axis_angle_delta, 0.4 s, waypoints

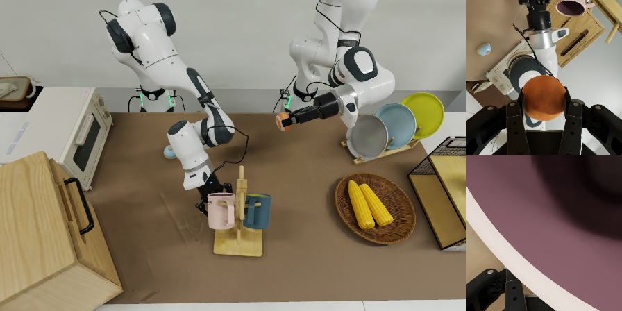R 705 -33 33, 50 41 -76, 65 -76 2, 47. L 510 152 290, 25 -94 -25, 73 2 68, 47. Camera 1072 -31 892, -59 3 -81, 2 100 2

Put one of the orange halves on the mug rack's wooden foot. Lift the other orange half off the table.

right position: 0.1 0.4 0.2; rotation: 0.15 0.94 -0.29 1.2; gripper: 0.7
left position: 0.7 0.0 0.0; rotation: -0.76 -0.63 -0.15 0.8; gripper: 0.7
